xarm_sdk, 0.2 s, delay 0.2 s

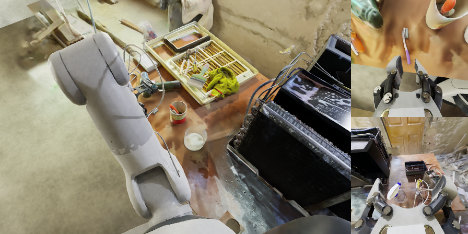R 457 -349 401, 93 26 -27, 26 -96 -1, 126. L 47 636 92, 34 27 -90, 46 -88 -9, 30. Camera -22 79 865, 20 52 -83, 93 -36 0
right.set_servo_cartesian([457.1, -348.7, 401.0, -178.8, -74.5, 14.2])
right.set_gripper_position(850)
left.set_servo_cartesian([47.0, 635.6, 91.7, -174.2, -25.0, 25.0])
left.set_gripper_position(202)

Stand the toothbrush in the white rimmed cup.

left.set_servo_cartesian([27.4, 632.6, 70.6, -175.2, -32.0, 30.6])
left.set_gripper_position(210)
